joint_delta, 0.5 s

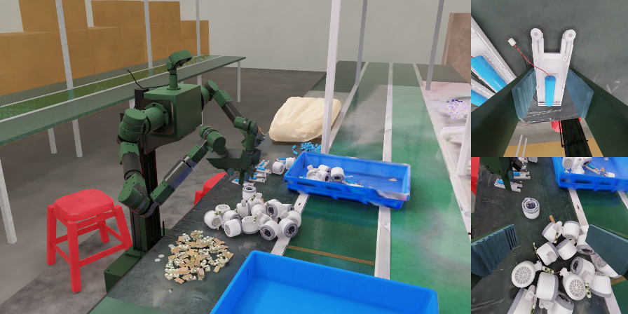R joints 156 -40 -120 -104 99 94 -33, 442 -289 183, 25 61 -75, 97 -18 17, 86. L joints -137 -103 159 -93 -55 118 -75, 350 11 18, -17 4 -99, -28 -96 1, 39. Camera 943 -1738 814, -32 88 -34, 94 34 0

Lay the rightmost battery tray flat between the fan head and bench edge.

R496500498496497499500500 L487464494498483525463461
